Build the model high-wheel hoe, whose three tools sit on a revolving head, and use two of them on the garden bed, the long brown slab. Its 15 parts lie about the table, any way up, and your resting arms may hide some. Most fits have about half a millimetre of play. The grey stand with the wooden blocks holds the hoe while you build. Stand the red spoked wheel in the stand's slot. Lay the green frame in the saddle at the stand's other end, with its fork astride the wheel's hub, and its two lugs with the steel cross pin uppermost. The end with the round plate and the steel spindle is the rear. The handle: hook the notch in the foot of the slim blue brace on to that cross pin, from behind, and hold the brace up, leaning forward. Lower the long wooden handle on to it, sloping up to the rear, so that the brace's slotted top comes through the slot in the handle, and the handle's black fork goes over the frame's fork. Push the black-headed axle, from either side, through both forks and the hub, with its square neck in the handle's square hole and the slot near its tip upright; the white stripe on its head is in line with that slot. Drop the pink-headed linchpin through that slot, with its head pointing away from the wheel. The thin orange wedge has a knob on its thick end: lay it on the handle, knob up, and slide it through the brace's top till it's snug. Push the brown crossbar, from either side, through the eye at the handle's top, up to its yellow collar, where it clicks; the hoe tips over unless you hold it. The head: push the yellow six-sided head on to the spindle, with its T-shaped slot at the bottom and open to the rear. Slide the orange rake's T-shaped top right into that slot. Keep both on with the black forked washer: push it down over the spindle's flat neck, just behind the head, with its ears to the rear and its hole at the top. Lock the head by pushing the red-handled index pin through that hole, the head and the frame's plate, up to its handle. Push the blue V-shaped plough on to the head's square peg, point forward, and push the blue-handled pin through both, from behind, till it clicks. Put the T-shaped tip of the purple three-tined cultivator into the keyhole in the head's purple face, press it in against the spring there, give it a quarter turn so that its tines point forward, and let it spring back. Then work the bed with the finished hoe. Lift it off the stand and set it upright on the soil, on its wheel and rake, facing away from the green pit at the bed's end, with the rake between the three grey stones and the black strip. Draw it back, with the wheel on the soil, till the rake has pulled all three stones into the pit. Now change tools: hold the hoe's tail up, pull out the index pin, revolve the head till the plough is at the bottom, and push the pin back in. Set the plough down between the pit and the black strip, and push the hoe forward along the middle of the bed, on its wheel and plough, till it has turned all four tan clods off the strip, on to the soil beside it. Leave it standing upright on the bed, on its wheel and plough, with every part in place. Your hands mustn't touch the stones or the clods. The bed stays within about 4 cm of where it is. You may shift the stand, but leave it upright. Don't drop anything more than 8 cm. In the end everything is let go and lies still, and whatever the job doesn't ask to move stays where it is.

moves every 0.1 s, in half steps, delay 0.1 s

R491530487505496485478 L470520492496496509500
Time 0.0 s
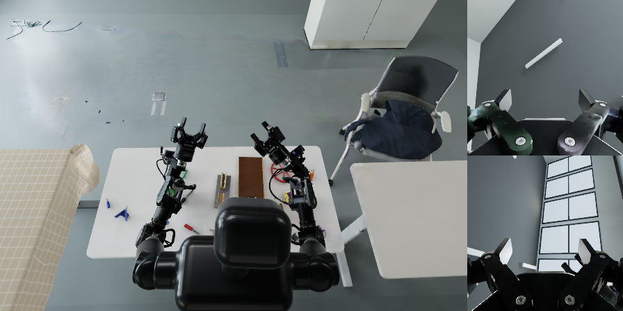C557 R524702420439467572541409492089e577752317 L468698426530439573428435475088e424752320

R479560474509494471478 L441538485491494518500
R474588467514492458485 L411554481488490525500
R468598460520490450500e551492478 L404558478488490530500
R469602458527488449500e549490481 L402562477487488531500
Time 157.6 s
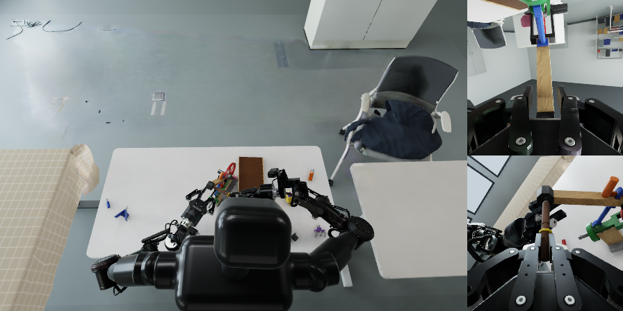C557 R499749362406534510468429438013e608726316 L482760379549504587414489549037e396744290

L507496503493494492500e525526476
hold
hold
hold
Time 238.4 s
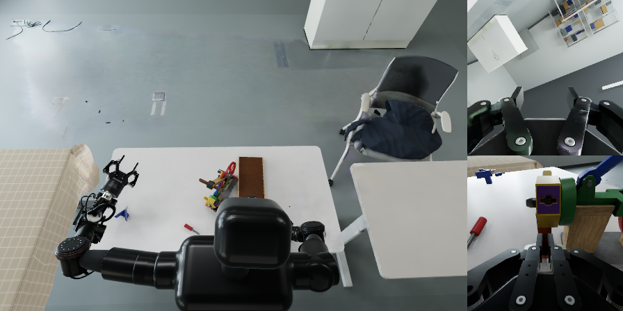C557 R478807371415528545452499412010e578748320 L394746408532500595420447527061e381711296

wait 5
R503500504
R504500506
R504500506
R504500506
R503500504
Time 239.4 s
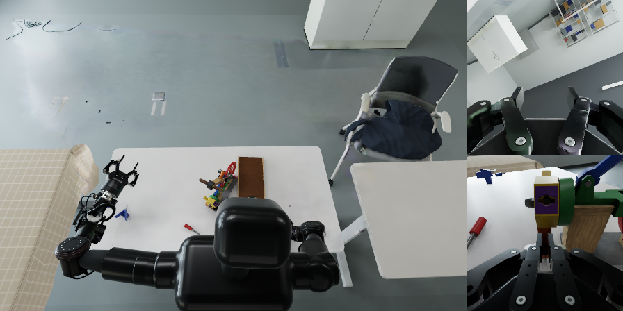C557 R478807372415528545453499412010e578748320 L394746408532500595420447527061e381711296

R503500504
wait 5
R501500503500500500514
R501500503500500500510
R500498500500500500507
R497498496
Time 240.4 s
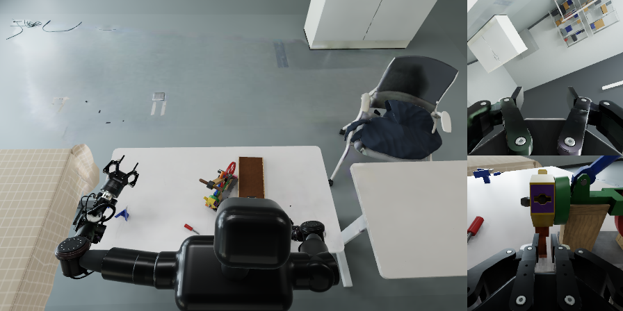C557 R479808372416529546452499412018e579748320 L394746408532500595420447527061e381711296

R497498496
R497498496
R497498496
R497498496
R497498496
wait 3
R519484489500500500505
R540466477500500500505
R568468469493502492500
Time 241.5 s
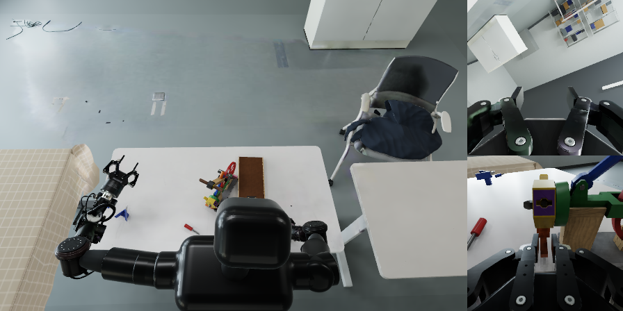C557 R482805371416528546452499412021e583746320 L394746408532500595420447527061e381711296

R585476461485506484500
R599484461477510473500
R602492458473510469500
R603492461474510467500
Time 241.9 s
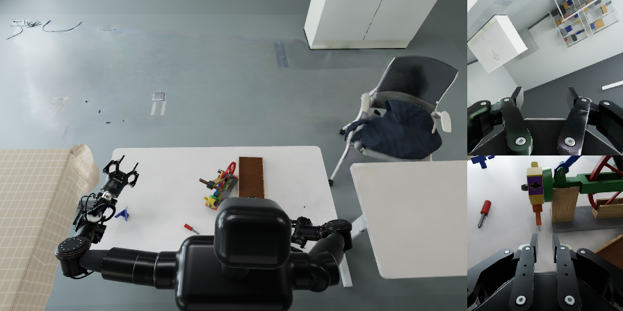C557 R501802363424547545447495416023e601735317 L394746408532500595420447527061e381711296

R603496461472512466500
R603494461472512466500
R604492464474510467500
R606492465474510467500
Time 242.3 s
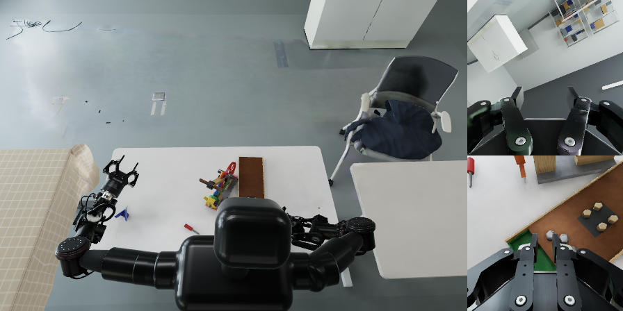C557 R524803354444574537438492422023e612720314 L394746408532500595420447527061e381711296

R606494465474512467500
R605494466474512467500
R605494466473512465500
R606494469475512465500
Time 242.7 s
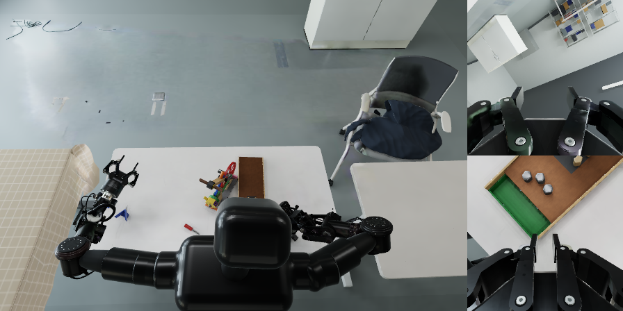C557 R548803345468592523429493430023e618709310 L394746408532500595420447527061e381711296

R604494468474512467500
R591494473478510472500
R577494479483508476500
R559498484486508482500
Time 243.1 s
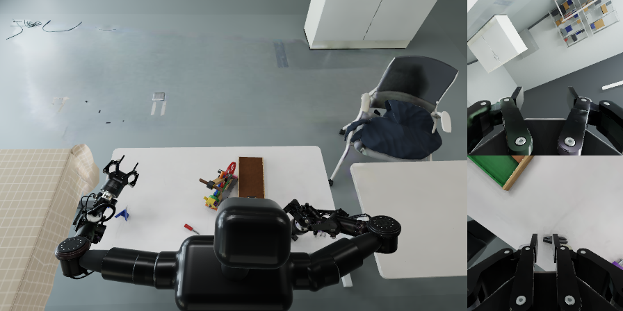C557 R569802337491599507423497437023e619703308 L394746408532500595420447527061e381711296

R543500490489506486500
R522500495495502493500e495484511
R504500500e496484509
R501498503
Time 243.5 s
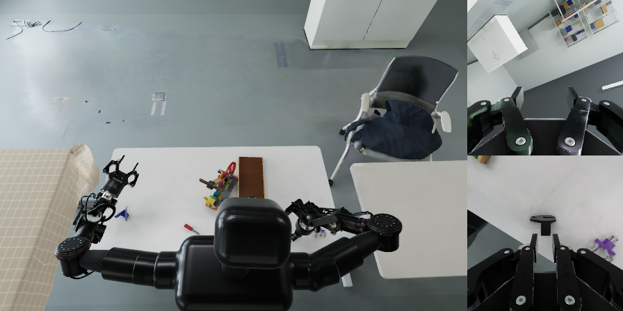C557 R576802334499600500421499439023e619700309 L394746408532500595420447527061e381711296

hold
hold
hold
R497516501
R500528500
